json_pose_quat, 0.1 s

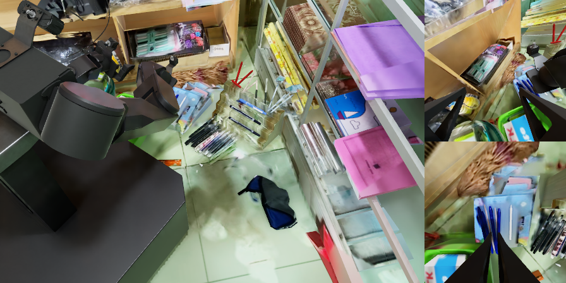R 508 94 140, 37 7 -93, 10 -99 -4, 11. L 435 230 291, 92 1 -39, -12 -94 -30, 99. Camera -190 -631 1181, 47 34 -81, 59 -81 0
{"right": {"position": [0.508, 0.094, 0.140], "rotation": [0.027, -0.981, -0.044, -0.189], "gripper": 0.011}, "left": {"position": [0.435, 0.230, 0.291], "rotation": [0.094, -0.823, 0.138, -0.543], "gripper": 0.099}}

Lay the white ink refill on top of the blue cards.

{"right": {"position": [0.513, 0.093, 0.145], "rotation": [0.025, -0.979, -0.049, -0.198], "gripper": 0.010}}
